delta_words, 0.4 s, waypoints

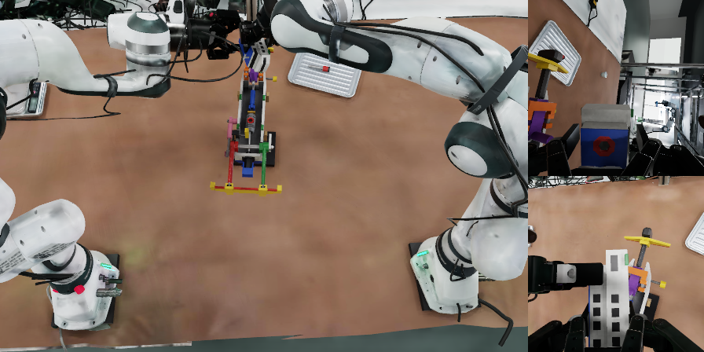R -22 819 765, -37 92 16, 91 33 24, 45. L -42 820 806, 91 32 27, 29 -95 13, 74. Camera 1221, 0 90 43, 100 0 0

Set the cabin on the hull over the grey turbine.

R right 1 tipaway 0 close 39 L right 6 down 4 away 7 tipaway 2 cw 1 tipleft 1 open 1
